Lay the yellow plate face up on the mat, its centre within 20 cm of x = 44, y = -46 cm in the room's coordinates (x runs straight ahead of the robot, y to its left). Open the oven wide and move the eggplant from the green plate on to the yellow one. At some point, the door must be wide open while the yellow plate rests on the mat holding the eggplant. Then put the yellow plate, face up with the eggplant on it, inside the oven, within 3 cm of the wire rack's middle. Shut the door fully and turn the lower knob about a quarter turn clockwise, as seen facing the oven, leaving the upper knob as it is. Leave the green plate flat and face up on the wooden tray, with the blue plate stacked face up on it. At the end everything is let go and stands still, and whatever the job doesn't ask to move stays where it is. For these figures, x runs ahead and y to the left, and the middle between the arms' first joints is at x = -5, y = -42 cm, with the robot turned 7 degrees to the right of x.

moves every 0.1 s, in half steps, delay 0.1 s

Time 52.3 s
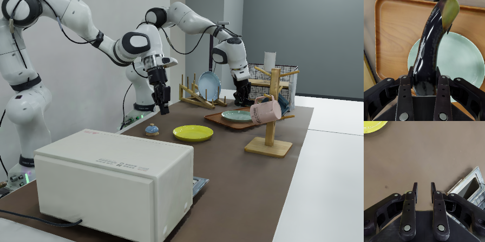C517 R482592577519591464543459420026e361495564 L579609683523594524441534427039e474503731

L408492441486466509490
L407492442486464509490
L401490440485464509490
L400486438485464509490
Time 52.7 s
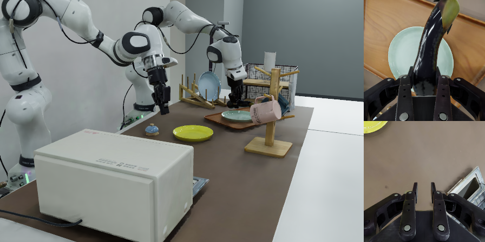C517 R482592577519591464543459420026e361495564 L570610674519596522453529417039e472502730

L399484441484464508490
L399482444486464509490
L397484445486464509490
L397486445486464509490
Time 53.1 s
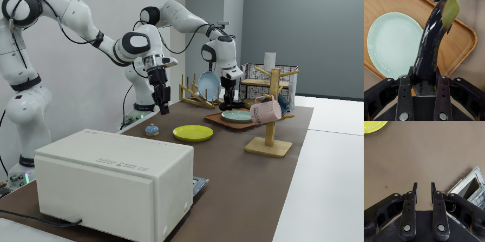C517 R482592577519591464543459420026e361495564 L559610664514597519469523408039e469502729

L397486445485464509490
L397486445485464509490
L396486447485464509490
L397486449486464509490
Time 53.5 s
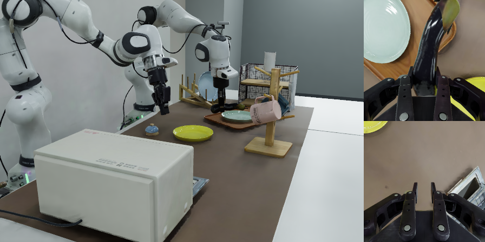C517 R482592577519591464543459420026e361495564 L547610654510598515486516402039e467501728

L397486449486464509490
L398486446486464509490
L398486446485464509490
L399486446485466509490
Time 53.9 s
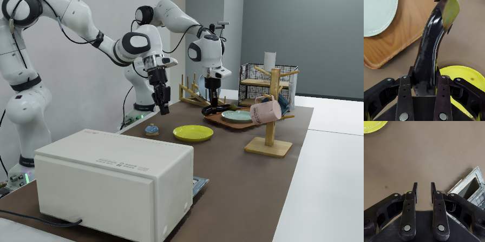C517 R482592577519591464543459420026e361495564 L536610644506599510505510401039e465501727

L402486447485466509490
L404492446486468507490
L404498446486470507490
L410502449487474506490
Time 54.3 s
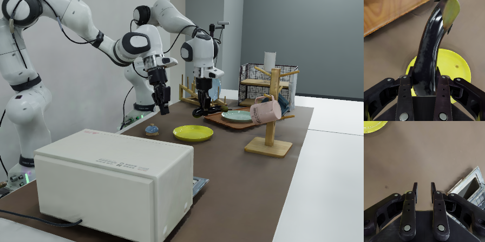C517 R482592577519591464543459420026e361495564 L524610634503600506522505402039e463501726

L421512458490482507490
L434516467492488506490
L445520473493492508490
L454522477494494507490
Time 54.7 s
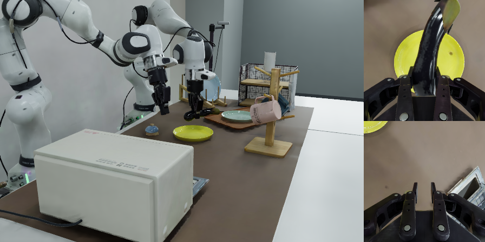C517 R482592577519591464543459420026e361495564 L514611628503600502530501405038e461501725

L461522478494496507490
L465518481496498506490
L467514482496498506490
L468512484496498506490
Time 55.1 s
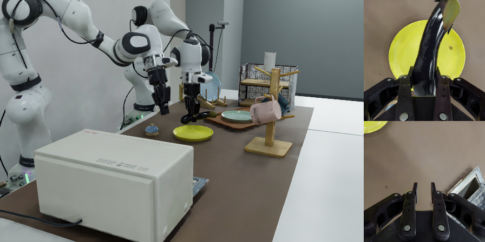C517 R482592577519591464543459420026e361495564 L511615625503600502531501405038e461502724

L471512485496498506490
L471512485496498506490
L472510487496498506490
L475508490498498505490
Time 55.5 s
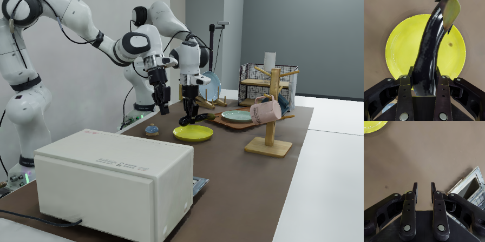C517 R482592577519591464543459420026e361495564 L509616624503600501532500405038e462502723

L479504492498498505490
L481502493498500505490
L483500492498500505490
L484498494498500505490
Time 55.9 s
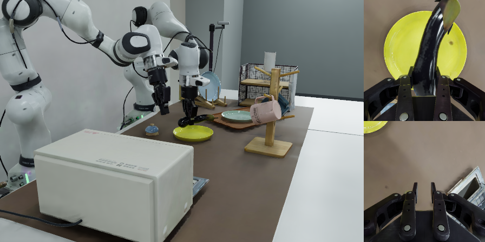C517 R482592577519591464543459420026e361495564 L508617623502600501532501405038e462502722

L483498492498500505490
L483498492498500505490
L483498492498500505490
L484498494498500505490
L484498494498500505490
L484498494498500505490
L486498493498500505490
L487498495498500505490
L489498496
L492498497
L492498497
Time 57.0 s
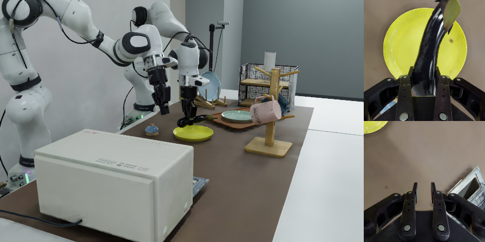C517 R483592577519591464543459420026e361495564 L507617623502600501532501405038e462502722

L492498497
L493498499
L496498500
hold
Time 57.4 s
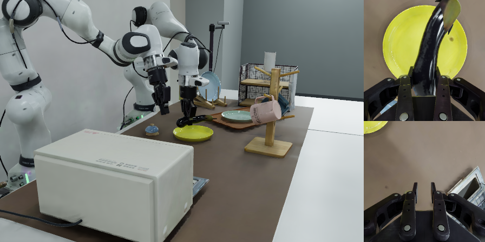C517 R483592577519591464543459420026e361495564 L506617623501600501533500406038e462502722

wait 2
L501508502
L501518502
L501538502
L504556503
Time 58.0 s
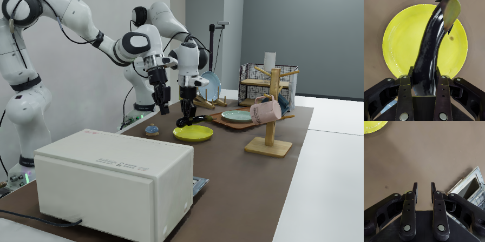C517 R483592577519591464543459420026e361495564 L506618623500600501532501405038e462503722

L503564501
L505562502
L505548502
L506534504
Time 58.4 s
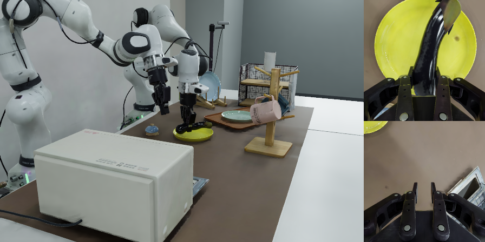C517 R483592577519591464543459420026e361495564 L506626623499600501532501405038e464504719

L506518504
L507508506
L507504506
L507504506
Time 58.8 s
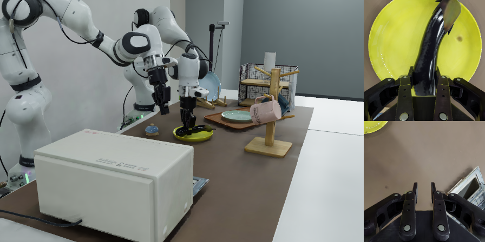C517 R483592577519591464543459420026e362495564 L506629622499600501532501405038e465505717

L507504506
L507504506
L507504506
L505504506
L505502506
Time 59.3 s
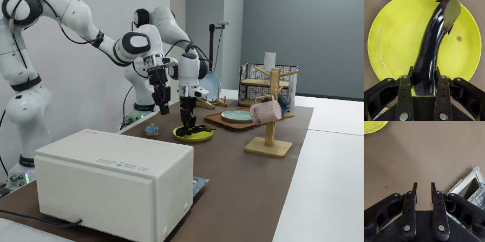C517 R483592577519591464543459420026e362495564 L506629622499600500532501405038e465505717

L505502506
L505502506
L505502506
L505502506
L505502506
L505502506
L505502506
L505502506
L505502506
L505498506499500498516
L505492506501500497516
L505470506501500497517
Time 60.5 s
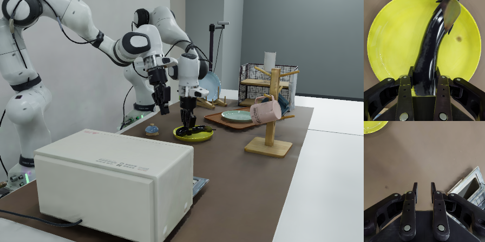C517 R483592577519591464543459420026e362495564 L506629622499600500532500405039e465505718

L506446508501500497515
L509422524504498500500
L513404542507498501500
L511418543508498503500
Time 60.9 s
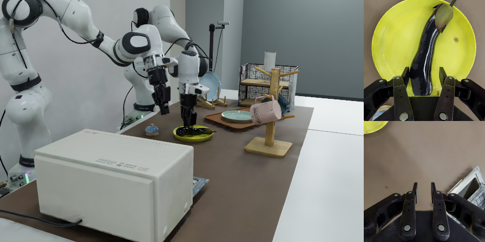C517 R483592577519591464543459420026e362495564 L507624623500600500533500405055e463504720

L515430559509496505500
L515446575512494507500
L517456587514494511500
L509466571511496510500
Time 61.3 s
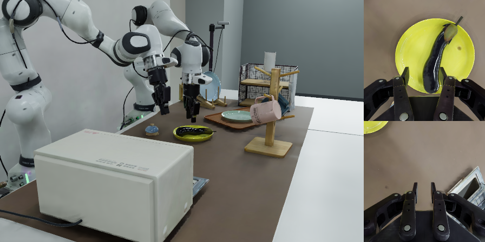C517 R483592577519591464543459420026e362495564 L510615631499600504534504406055e461501725

L507466572510494511500
L503464578510494511500
L507460590512492512500
L503462576510494511500
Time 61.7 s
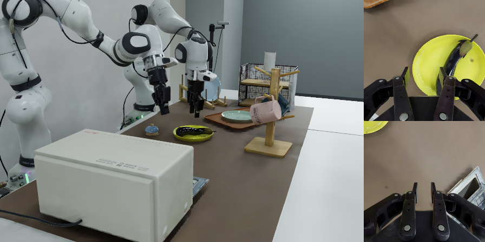C517 R483592577519591464543459420026e362495564 L514612641496599510536511408055e460500729

L503460578510494511495
L503458582510494513495
L505456590512492512495
L504462573510494511500
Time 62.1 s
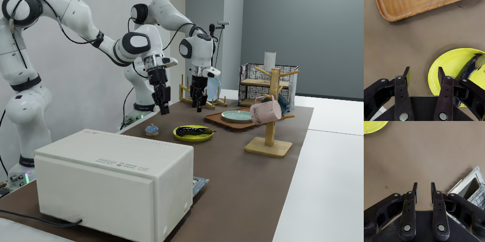C517 R483592577519591464543459420026e362495564 L518608652492598516539518410051e459498733

L504462575510494511500
L505460582511494510500
L509458591514494511500
L507462576511494508500
